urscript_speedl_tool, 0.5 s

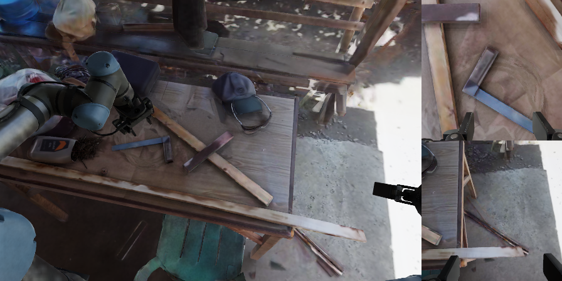R 412 573 210, 13 89 44, 97 -2 -23, 87. L -243 801 535, 11 99 1, -74 9 -67, 63. Camera 992, 0 86 52, 100 0 0

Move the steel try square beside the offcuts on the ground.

speedl(in_tool([0.000, 0.000, 0.000, 0.00, 0.00, 0.00]), a=5) # right
rq_move(0) # right
speedl(in_tool([0.011, -0.102, 0.117, -0.18, -0.07, 0.90]), a=5) # left
rq_move(71) # left
